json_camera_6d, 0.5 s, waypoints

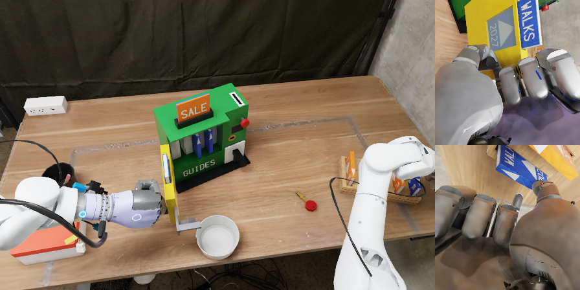R 595 74 953, 2 41 91, -97 -23 12, 22, tips -62 -144 229, -58 -174 230, -30 -142 132, -9 -145 129, 10 -152 121. L -161 126 819, 12 -37 92, 99 10 -9, 0, tips -46 170 207, -49 177 211, -24 157 120, -4 160 116, 15 165 107. Camera 876, 0 -64 -77
{"right": {"position": [0.595, 0.074, 0.953], "rotation": [-0.260, 0.884, -0.390, -0.965, -0.229, 0.123], "gripper": 0.022, "thumb": [-0.062, -0.144, 0.229], "index": [-0.058, -0.174, 0.230], "middle": [-0.030, -0.142, 0.132], "ring": [-0.009, -0.145, 0.129], "little": [0.010, -0.152, 0.121]}, "left": {"position": [-0.161, 0.126, 0.819], "rotation": [0.061, -0.925, -0.375, 0.991, 0.101, -0.088], "gripper": 0.000, "thumb": [-0.046, 0.170, 0.207], "index": [-0.049, 0.177, 0.211], "middle": [-0.024, 0.157, 0.120], "ring": [-0.004, 0.160, 0.116], "little": [0.015, 0.165, 0.107]}}

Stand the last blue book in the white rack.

{"right": {"position": [0.594, 0.087, 0.969], "rotation": [-0.254, 0.882, -0.396, -0.967, -0.229, 0.110], "gripper": 0.025, "thumb": [-0.061, -0.145, 0.229], "index": [-0.057, -0.174, 0.229], "middle": [-0.030, -0.142, 0.132], "ring": [-0.009, -0.145, 0.129], "little": [0.010, -0.152, 0.121]}, "left": {"position": [-0.163, 0.132, 0.821], "rotation": [0.064, -0.929, -0.363, 0.991, 0.101, -0.084], "gripper": 0.000, "thumb": [-0.047, 0.169, 0.208], "index": [-0.049, 0.176, 0.211], "middle": [-0.024, 0.157, 0.120], "ring": [-0.004, 0.160, 0.116], "little": [0.015, 0.166, 0.107]}}
